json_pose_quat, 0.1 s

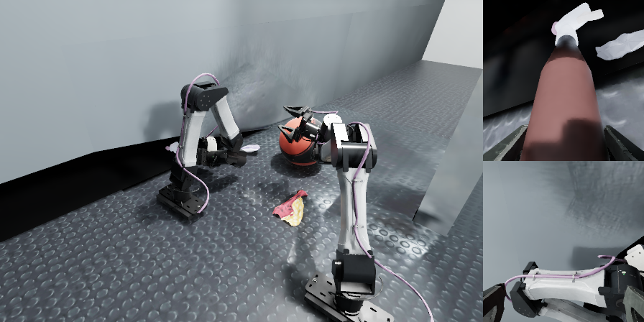R 367 126 282, -13 96 23, 8 24 -97, 82. L 192 437 64, -10 93 -37, 85 -11 -51, 51. Camera -457 -352 691, 65 54 -54, 64 -77 0
{"right": {"position": [0.367, 0.126, 0.282], "rotation": [0.784, -0.616, -0.075, 0.006], "gripper": 0.082}, "left": {"position": [0.192, 0.437, 0.064], "rotation": [0.509, -0.706, -0.429, -0.241], "gripper": 0.051}}

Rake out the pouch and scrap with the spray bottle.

{"right": {"gripper": 0.083}, "left": {"position": [0.191, 0.436, 0.064], "rotation": [0.510, -0.708, -0.427, -0.237], "gripper": 0.010}}
